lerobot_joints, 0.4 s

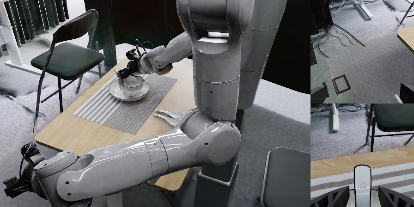R joints -73 -55 36 -66 62 -8 -32, 519 -289 91, 83 -17 -53, -20 -98 -1, 30. L joints 97 -84 -141 -95 25 13 -77, 368 414 228, 76 -30 -57, -38 -92 -3, 80. Camera -146 775 843, 34 -73 -59, -91 -42 0
{"right_j1.pos": -73.5, "right_j2.pos": -54.7, "right_j3.pos": 36.2, "right_j4.pos": -65.5, "right_j5.pos": 61.8, "right_j6.pos": -7.8, "right_j7.pos": -32.1, "right_grip.pos": 37, "left_j1.pos": 97.2, "left_j2.pos": -84.3, "left_j3.pos": -140.8, "left_j4.pos": -95.2, "left_j5.pos": 24.8, "left_j6.pos": 12.6, "left_j7.pos": -77.3, "left_grip.pos": 100}

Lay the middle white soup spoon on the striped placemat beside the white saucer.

{"right_j1.pos": -75.1, "right_j2.pos": -52.9, "right_j3.pos": 36.2, "right_j4.pos": -69.7, "right_j5.pos": 61.9, "right_j6.pos": -7.6, "right_j7.pos": -34.1, "right_grip.pos": 37, "left_j1.pos": 97.2, "left_j2.pos": -84.3, "left_j3.pos": -140.8, "left_j4.pos": -95.2, "left_j5.pos": 24.8, "left_j6.pos": 12.6, "left_j7.pos": -77.3, "left_grip.pos": 100}
